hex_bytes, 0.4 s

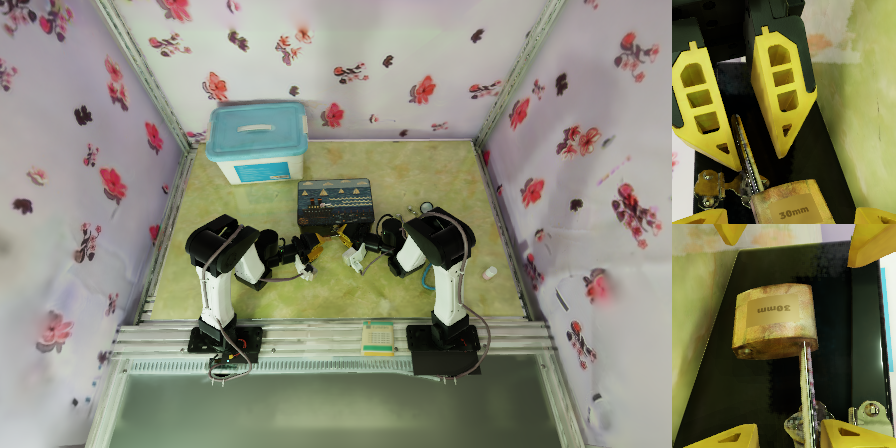R 18 897 479, -89 22 40, -17 -97 15, 18. L -46 898 439, 90 23 38, -17 97 -17, 40. Camera 950, 0 87 50, 100 0 0

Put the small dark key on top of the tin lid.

7E17EF7BA7F681A80DCEE80D7EA83D8037F380A900
